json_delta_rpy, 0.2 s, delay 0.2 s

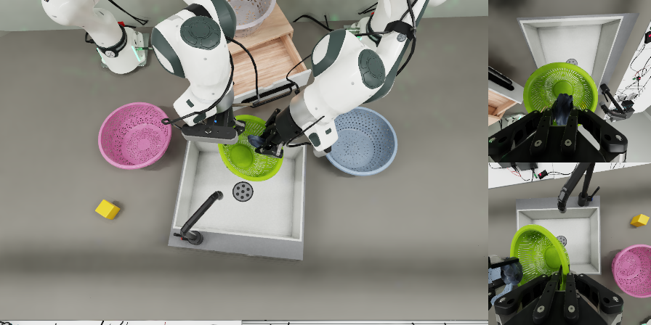R 513 -58 297, 13 1 -99, -12 -99 -2, 11. L 536 44 312, 3 -53 -84, 98 -13 12, 31. Camera 843 23 1026, -34 -3 -94, 1 100 -4

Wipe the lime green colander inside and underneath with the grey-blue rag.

{"right": {"position": {"x": 4.8, "y": -5.1, "z": 3.9}, "rotation": {"roll": 7.2, "pitch": -0.1, "yaw": 1.6}, "grip": 0.00}, "left": {"position": {"x": 8.4, "y": 15.0, "z": 17.5}, "rotation": {"roll": -8.3, "pitch": 0.7, "yaw": 0.8}, "grip": 0.00}}
